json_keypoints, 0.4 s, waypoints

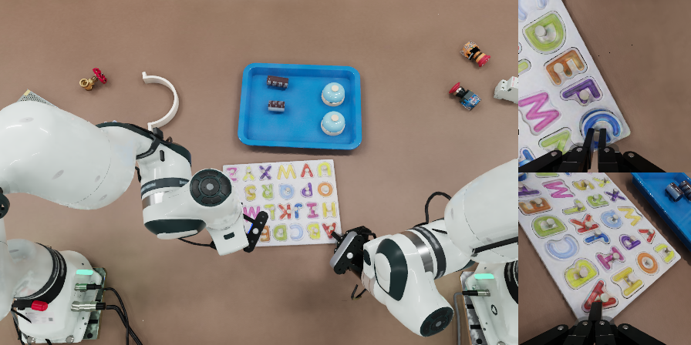R 107 -140 22, 59 35 -73, 77 -53 37, 0. L 116 128 29, 0 0 -100, -91 42 0, 9. Camera -110 23 1043, 35 3 -93, 1 -100 -3
{"right": {"points": [36.4, -182.1, 108.9, 99.5, -134.6, 18.0, 115.0, -145.3, 25.5]}, "left": {"points": [116.1, 127.8, 149.0, 102.6, 133.8, 29.1, 128.5, 121.8, 29.0]}}

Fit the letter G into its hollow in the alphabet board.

{"right": {"points": [33.4, -186.1, 97.8, 95.5, -138.7, 6.2, 111.1, -149.3, 13.4]}, "left": {"points": [115.8, 129.6, 148.9, 106.5, 133.5, 29.0, 124.8, 125.3, 28.9]}}
